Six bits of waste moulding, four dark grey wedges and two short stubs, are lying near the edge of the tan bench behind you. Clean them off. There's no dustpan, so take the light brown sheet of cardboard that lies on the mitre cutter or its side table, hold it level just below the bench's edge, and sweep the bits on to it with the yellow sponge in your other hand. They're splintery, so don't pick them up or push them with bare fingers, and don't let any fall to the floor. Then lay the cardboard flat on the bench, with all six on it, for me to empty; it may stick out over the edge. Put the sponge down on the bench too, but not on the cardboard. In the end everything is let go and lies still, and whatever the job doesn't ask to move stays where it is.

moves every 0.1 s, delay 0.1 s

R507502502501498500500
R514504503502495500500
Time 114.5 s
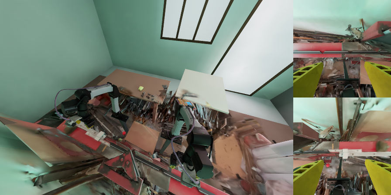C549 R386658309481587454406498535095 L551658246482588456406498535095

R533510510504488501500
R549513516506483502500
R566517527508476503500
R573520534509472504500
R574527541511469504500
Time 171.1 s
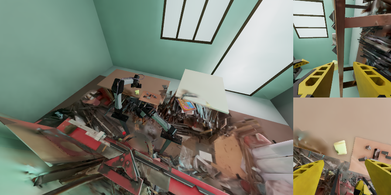C549 R466710480504585553600501492094 L493756435535516592498599484043

R502505495 L499488499
R501504497 L499494499
R500502499
L501503500
L501503500
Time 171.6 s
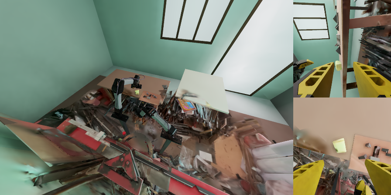C549 R467711479504586551600501490094 L493752434537514592496599486043

L500503500
L500502500
L500503500
L501503500
L500502500
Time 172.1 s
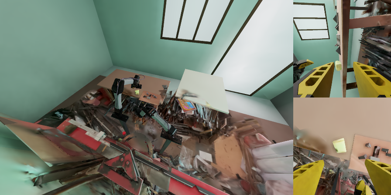C549 R467711479504586551600501490094 L493752434537514592496599486043

L500502500
L500502500
L500502500
L500502500
L500502500
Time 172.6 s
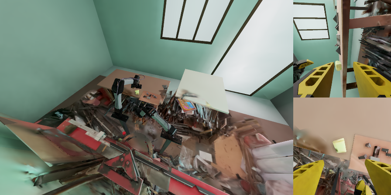C549 R467711479504586551600501490094 L493752434537514592496599486043

L500502500
L500502500
L500502500
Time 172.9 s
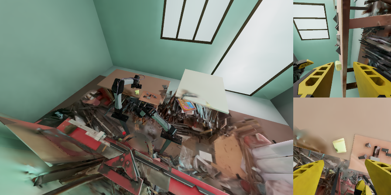C549 R467711479504586551600501490094 L493752434537514592496599486043

L500502500
L500502500
L500502500
L500502500
done
